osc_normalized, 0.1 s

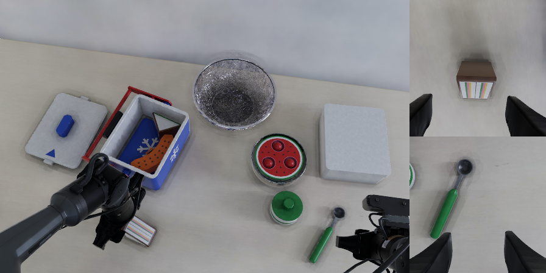R 244 -295 147, 33 0 -94, 0 -100 -1, 46. L 224 202 107, -1 1 -100, 96 -26 -1, 65. Camera 8 -3 963, 45 7 -89, 16 -99 0

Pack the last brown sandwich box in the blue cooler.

[0.000, 0.000, 0.000, 0.000, 0.000, 0.000, 0.09, -0.001, -0.002, 0.002, 0.000, 0.000, 0.000, -0.31]
